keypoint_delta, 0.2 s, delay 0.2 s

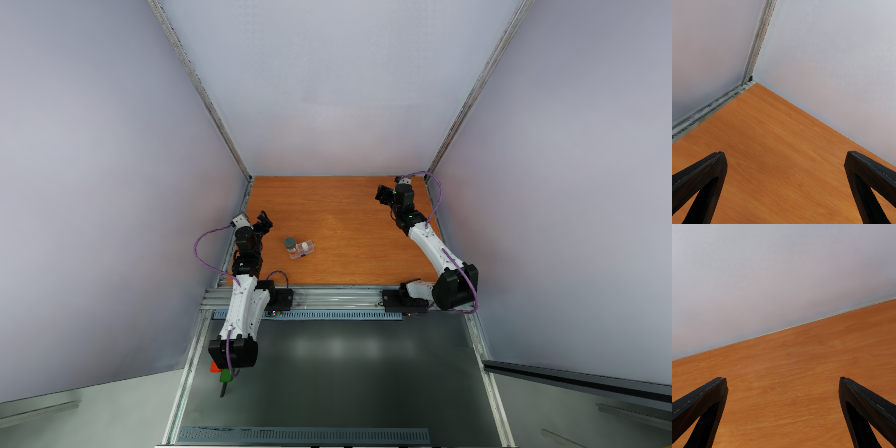R 229 679 571, -7 38 92, 94 32 -6, 77. L -342 707 441, -22 23 95, 85 -43 30, 82. Camera 967, 0 86 50, 100 0 0

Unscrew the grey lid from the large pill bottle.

R460502480469530469465507503 L475524512563486482553464539
